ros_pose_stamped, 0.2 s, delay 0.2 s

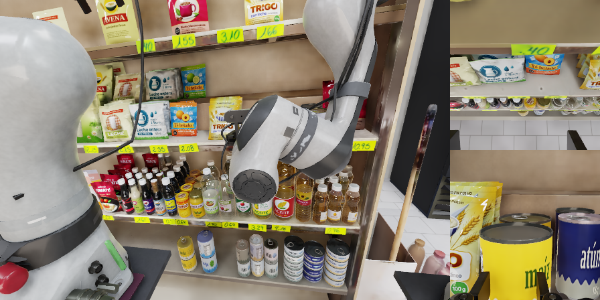R 425 41 43, 100 8 -5, 8 -100 0, 43. L 325 361 388, 46 -1 -89, 0 -100 1, 88. Camera -195 -13 242, 90 21 -38, 18 -98 -10
right_pose: {position: {x: 0.4246, y: 0.0411, z: 0.0430}, orientation: {x: -0.724, y: -0.029, z: -0.689, w: 0.030}}
right_gripper: {position: 0.0428}
left_pose: {position: {x: 0.3247, y: 0.3614, z: 0.3880}, orientation: {x: 0.972, y: 0.000, z: 0.237, w: 0.005}}
left_gripper: {position: 0.0882}

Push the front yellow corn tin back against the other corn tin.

right_pose: {position: {x: 0.3605, y: 0.0219, z: 0.0810}, orientation: {x: -0.741, y: 0.052, z: -0.668, w: -0.045}}
right_gripper: {position: 0.0880}
left_pose: {position: {x: 0.3247, y: 0.3614, z: 0.3879}, orientation: {x: 0.972, y: 0.000, z: 0.237, w: 0.005}}
left_gripper: {position: 0.0884}
